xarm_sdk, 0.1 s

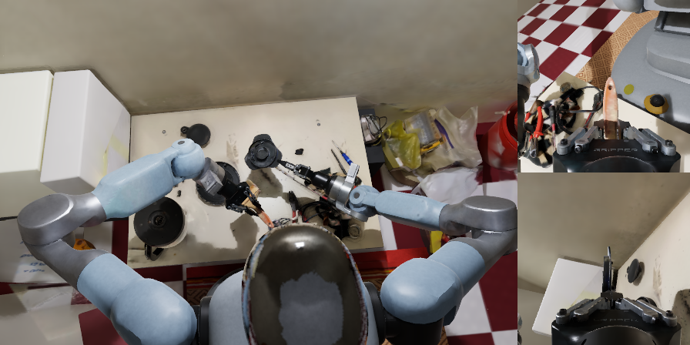R 465 -46 170, 56 82 -14, 15 -26 -95, 2. L 297 32 195, -37 -61 -70, -59 74 -33, 20. Camera 23 41 1329, 33 -1 -94, -8 -100 -2
right.set_servo_cartesian([465.0, -45.9, 170.3, -98.3, -15.3, -31.9])
right.set_gripper_position(20)
left.set_servo_cartesian([297.5, 32.2, 194.8, -154.3, -39.3, -158.3])
left.set_gripper_position(162)

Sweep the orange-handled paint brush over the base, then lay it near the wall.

right.set_servo_cartesian([464.8, -45.0, 171.4, -98.2, -15.1, -31.8])
right.set_gripper_position(0)
left.set_servo_cartesian([326.0, 34.9, 210.9, -152.9, -44.3, -147.2])
left.set_gripper_position(0)
